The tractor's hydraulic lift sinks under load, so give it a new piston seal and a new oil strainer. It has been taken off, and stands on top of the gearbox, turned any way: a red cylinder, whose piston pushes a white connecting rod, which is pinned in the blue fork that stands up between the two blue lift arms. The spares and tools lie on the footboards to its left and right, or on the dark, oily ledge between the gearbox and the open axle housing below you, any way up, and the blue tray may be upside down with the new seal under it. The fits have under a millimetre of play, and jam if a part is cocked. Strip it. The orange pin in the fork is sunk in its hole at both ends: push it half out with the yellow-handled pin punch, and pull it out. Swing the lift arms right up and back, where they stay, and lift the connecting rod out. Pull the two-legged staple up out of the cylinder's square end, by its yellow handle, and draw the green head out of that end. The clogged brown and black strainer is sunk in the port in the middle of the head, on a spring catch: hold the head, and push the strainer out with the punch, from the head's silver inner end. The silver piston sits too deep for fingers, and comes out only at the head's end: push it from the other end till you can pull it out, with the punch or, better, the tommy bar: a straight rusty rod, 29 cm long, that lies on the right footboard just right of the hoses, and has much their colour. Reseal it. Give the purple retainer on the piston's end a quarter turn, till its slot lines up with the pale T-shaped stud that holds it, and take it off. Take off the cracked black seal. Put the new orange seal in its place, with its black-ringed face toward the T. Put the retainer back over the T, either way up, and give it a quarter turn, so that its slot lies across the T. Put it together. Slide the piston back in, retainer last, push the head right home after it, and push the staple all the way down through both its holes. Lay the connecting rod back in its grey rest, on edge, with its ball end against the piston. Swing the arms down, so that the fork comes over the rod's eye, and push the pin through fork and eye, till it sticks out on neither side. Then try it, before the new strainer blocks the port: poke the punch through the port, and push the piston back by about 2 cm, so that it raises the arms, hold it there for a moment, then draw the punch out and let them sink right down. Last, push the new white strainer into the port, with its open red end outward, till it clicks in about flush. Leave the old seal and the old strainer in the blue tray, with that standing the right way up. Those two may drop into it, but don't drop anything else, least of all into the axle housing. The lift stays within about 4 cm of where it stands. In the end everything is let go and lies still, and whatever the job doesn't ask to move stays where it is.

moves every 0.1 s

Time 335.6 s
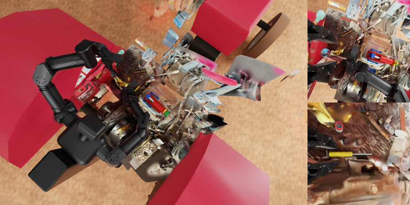C581 R455892343525593528575500434034e479805252 L436777354522597487458497409052e350717325

R501506501
R501505501
R500505501
R500503501500500500473
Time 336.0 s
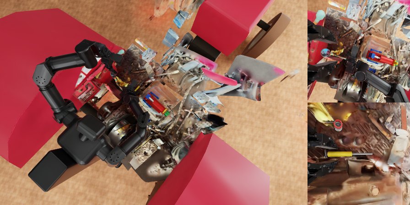C581 R456894343525593528575500434030e478805253 L436777354522597487458497409052e350717325

R499501500500501500473
R499500500500500501481
R499500500500500501492
R499500500500500500492
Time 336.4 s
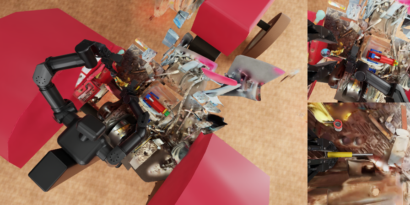C581 R456894343525593528575500434016e478805253 L436777354522597487458497409052e350717325

R500500500500500500492
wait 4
R500486500
R500472500
R501457494503500502490
R501451485505500504490
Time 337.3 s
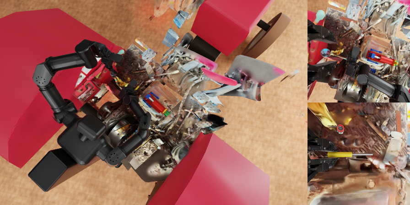C581 R455884340523593529575502434016e484803249 L436777354522597487458497409052e350717325

R501453474505501506490
R499455470506501506490
R499460465506501507490
R498464462506500507490
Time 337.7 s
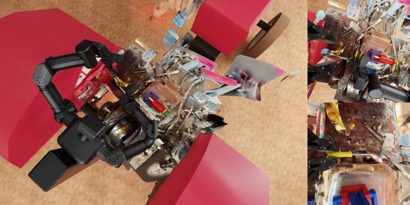C581 R455869329517592535574512434016e495800237 L436777354522597487458497409052e350717325

R499468458507501507490
R498470455507501508490
R499477459506501508490
R499482465506500507490
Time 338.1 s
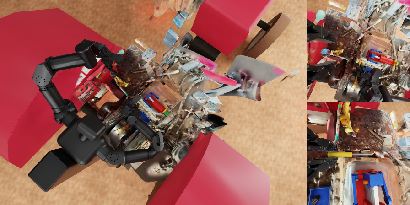C581 R455857312507590543572525435016e504799217 L436777354522597487458497409052e350717325

R500485468505500506490
R502486468505501505490e508488455
R502488468505501506490e506486453
R502491469504501505490
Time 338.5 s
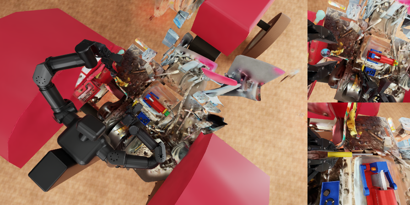C581 R455852298499587550569537437016e507794197 L436777354522597487458497409052e350717325

R502494479503501503490
R504496485504501504490
R507499486504501504490
R509501485502501503490
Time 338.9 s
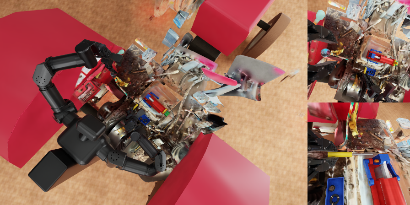C581 R456851291495584554566544439016e507790184 L436777354522597487458497409052e350717325

R506500489502500503490
R505499491
R504499493502501501490
R502499495
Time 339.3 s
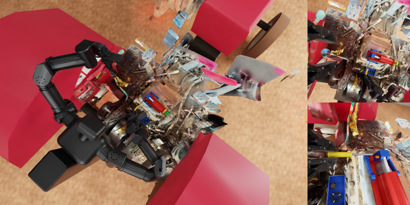C581 R458851288493582556565547440016e506788177 L436777354522597487458497409052e350717325

R502500494501500502490
R502499494
R503500494501501501490
R502499496
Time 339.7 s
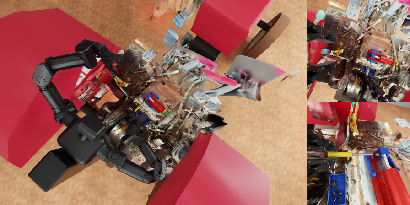C581 R459851286491581558563549440016e505786173 L436777354522597487458497409052e350717325

R501500497
R500499499
hold
hold
R500500501501499500490
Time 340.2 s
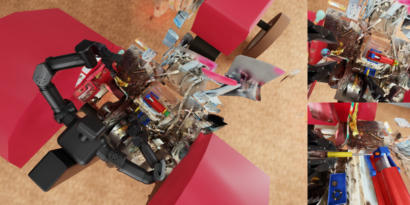C581 R459851286491581558563550440016e504785172 L436777354522597487458497409052e350717325

R502501503
R505502504502500500490
R504501504
R504502502
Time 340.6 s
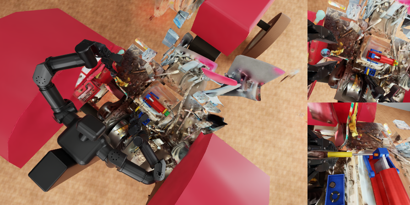C581 R460852287490580559564551442016e504785172 L436777354522597487458497409052e350717325

R505501503
R504500504
R504498506
R504497506
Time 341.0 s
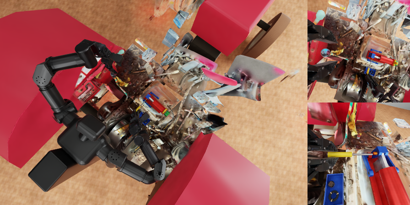C581 R461853287490580559563550441016e505785172 L436777354522597487458497409052e350717325

R504497506
R504498506
R505498506
R505498506
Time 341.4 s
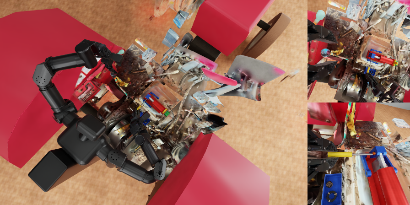C581 R463853289490580559563551441016e505785173 L436777354522597487458497409052e350717325

R505497506
R504497507
R504497506
R503498504
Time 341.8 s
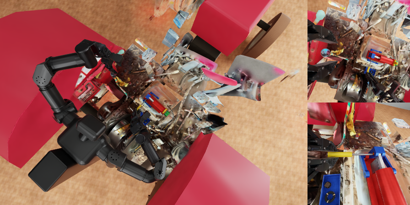C581 R463853290490580559564551442016e505786174 L436777354522597487458497409052e350717325

R504498504
R500500500500500500490
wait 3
R502500502
R504500504
R504500504
R504498504
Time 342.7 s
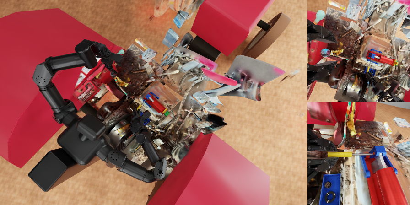C581 R463853290489581558564550442016e505786175 L436777354522597487458497409052e350717325

R504497504
R504497504
R504497504
R504497504
R504497504
R504497504
R504497504
R505497505
R506497506
R506497506
R506496506
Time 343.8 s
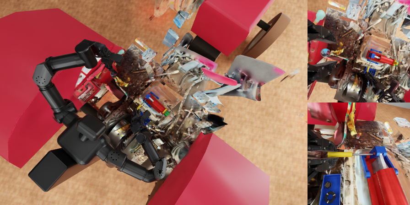C581 R463854290488581557564550442016e505786175 L436777354522597487458497409052e350717325

R507496505
R507496505
R507496505
R507496505
R507496505
R507496505
R508496506
R509496507
R509496507
R509496507
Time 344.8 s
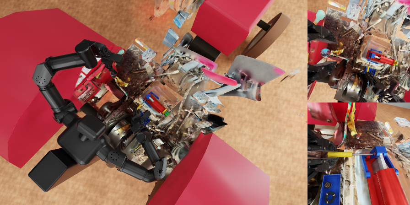C581 R463854291488581557564551442016e506786176 L436777354522597487458497409052e350717325

R508496506
R508495506
R508495506
R508495506
R508495506
R508496506
R509496507
R510495508
R510495508
R510495507
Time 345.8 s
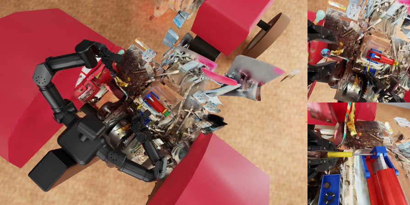C581 R463854291488581557564551442016e506786176 L436777354522597487458497409052e350717325

R509495506
R509495506
R509495506
R509495506
R509495506
R509495506
R507495504
R505495502
R504496501
R503493500502503498490
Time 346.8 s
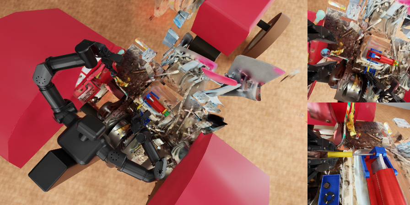C581 R464853291489580558564551442016e505786175 L436777354522597487458497409052e350717325

R502490499503504497490
R501493500503503498490
R499498499
hold
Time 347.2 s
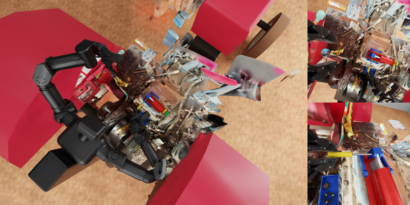C581 R464851291493579561563551441016e505786174 L436777354522597487458497409052e350717325

hold
hold
R500501501
R499503501
R500502503
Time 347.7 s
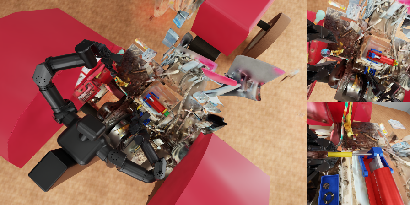C581 R464851291493579561563551441016e505786174 L436777354522597487458497409052e350717325

R502501504
R503501504
R503499505
R502498504
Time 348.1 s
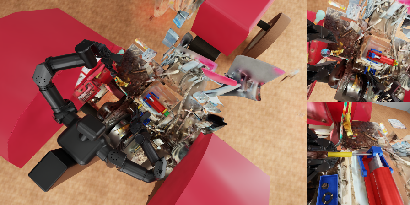C581 R465852292493579561563551441016e505786175 L436777354522597487458497409052e350717325

R501498503
R500499502
R500499502
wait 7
R495500495
R490500490
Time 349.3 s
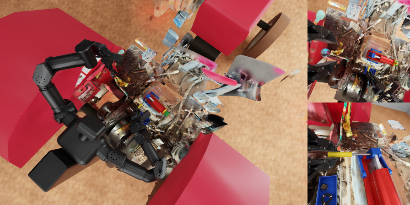C581 R465851293493579561563551441016e505786175 L436777354522597487458497409052e350717325

R487502485
R487502484
R499500479502495494490
R511497475505491489490
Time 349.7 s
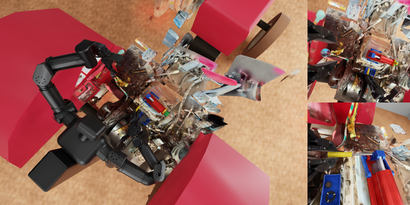C581 R462850286494576564569550447016e503783168 L436777354522597487458497409052e350717325

R522497472506491487490
R525497472506491486490
R528497473504492486490
R529497474503493487490
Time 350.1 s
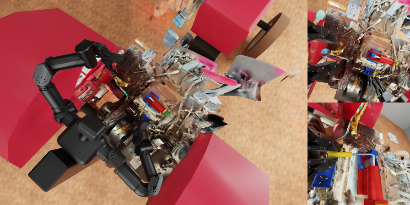C581 R472848276499571571584538463016e495772153 L436777354522597487458497409052e350717325

R523497482503495491490
R525497484502496491490
R530497482502495489490
R533496482502496489490
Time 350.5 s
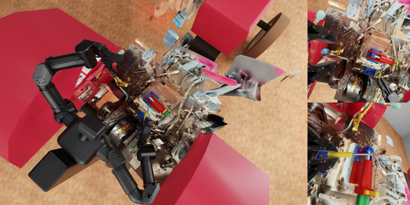C581 R482846270503567574592527472016e487764146 L436777354522597487458497409052e350717325

R534496483501496490490e485478490
R535496484500496490490e488479493
R536497483500496489490
R523499488500498493490
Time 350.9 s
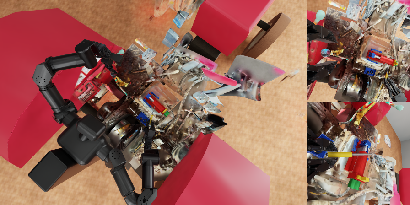C581 R494844265506565576597515479016e482758143 L436777354522597487458497409052e350717325

R524499489500498494490
R529498488500496492490
R538497485499497490490
R525497491499498494490
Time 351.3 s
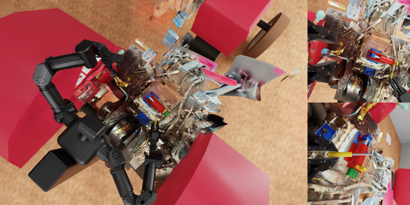C581 R506843260509565576599504484016e480756141 L436777354522597487458497409052e350717325

R526497492500497494490
R531497490499495491490
R538497488498495490490
R526497492499497494490
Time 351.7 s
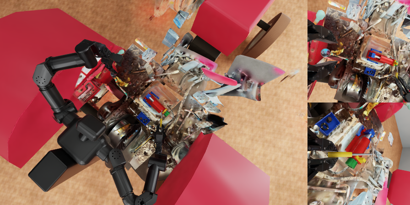C581 R517842257511565575599493491016e480756141 L436777354522597487458497409052e350717325

R526498493499496494490
R530498492498492491490
R536498490498493490490
R536499490497491491490
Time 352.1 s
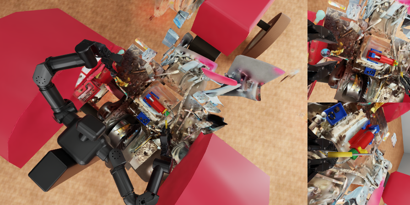C581 R529842253510566575598482503016e482757142 L436777354522597487458497409052e350717325

R536501490495489491490e513504509
R528500493496493493490e510502508
R525503494495491493490
R528504493494486492490
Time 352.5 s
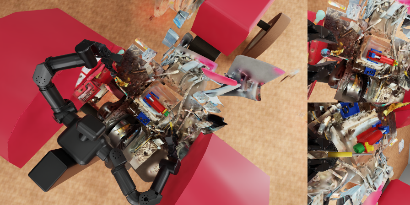C581 R540842250506570571594472520016e486759146 L436777354522597487458497409052e350717325

R532504494493486492490
R531505495492486492490
R526506499492485493490
R524507500492486495490
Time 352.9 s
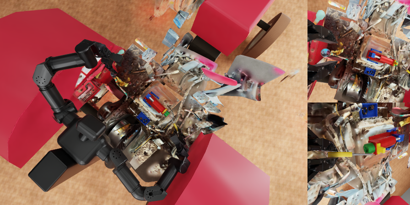C581 R550845248500578563585467541016e493766151 L436777354522597487458497409052e350717325

R515504502496492497490
R513503505496493497490
R511507503492490497490
R510505507494491498490
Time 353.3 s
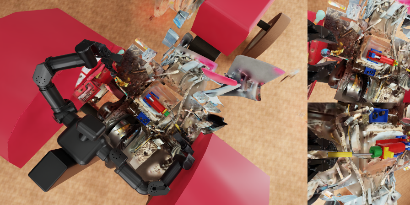C581 R556848248493584553575469558016e499773159 L436777354522597487458497409052e350717325

R507504507496494498490
R505505506496495499490
R502504506497496500490
R502503506498497499490
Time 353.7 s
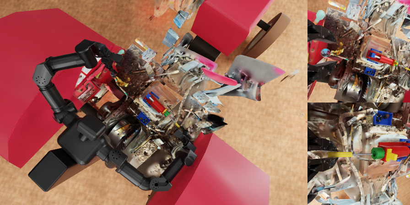C581 R557850250491587548571472565016e502777164 L436777354522597487458497409052e350717325

R502504504497496499490
R501504504497496500490
R502503505498497499490
R502502504498498499490
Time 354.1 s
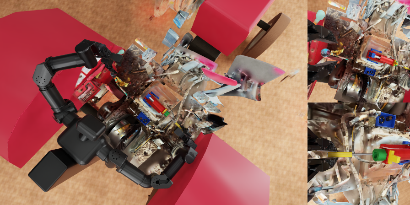C581 R558852252489589544568474569016e503779167 L436777354522597487458497409052e350717325

R501501502
hold
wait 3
R499498504501500500490
R497497508
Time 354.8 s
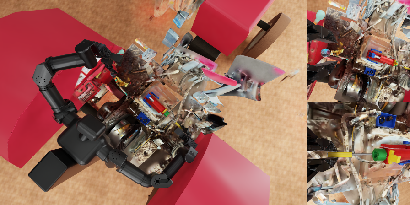C581 R558852252489590543567475569016e504780168 L436777354522597487458497409052e350717325

R495498509
R493499509
R494499507
R496499504
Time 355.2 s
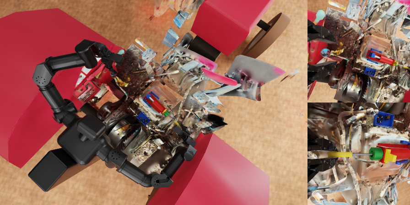C581 R556851255489589544567474569016e504780168 L436777354522597487458497409052e350717325

R497499503
R497500503
R496500504
R496500504
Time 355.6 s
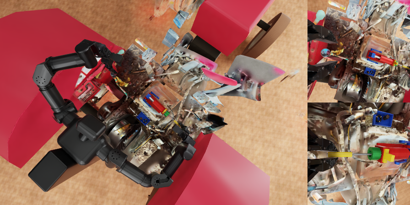C581 R555851257489589544567474569016e504780168 L436777354522597487458497409052e350717325

R497500502
hold
hold
hold
R498500501
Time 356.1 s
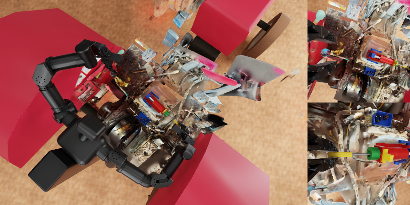C581 R554851257489589544567474569016e504780168 L436777354522597487458497409052e350717325

R496500503501500499490
R495500504
R496502501
R496503501
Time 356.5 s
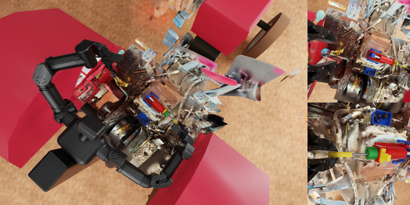C581 R553850259490589545567472569016e503779167 L436777354522597487458497409052e350717325

R495503502
R494502503
R496502502
R496502502
